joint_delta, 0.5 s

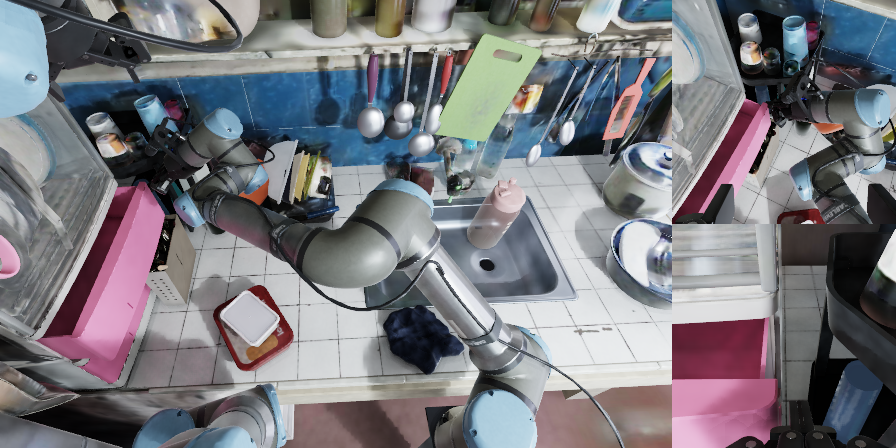R joints -37 -140 -49 -35 119 -25, 581 456 283, 1 81 -58, 100 -1 0, 0. L joints -75 -69 -61 -107 96 -8, 348 284 692, 52 25 -82, 43 -90 0, 88. Camera -105 -18 934, 63 -1 -77, -4 -100 -2

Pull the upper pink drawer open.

R487540432523514488500
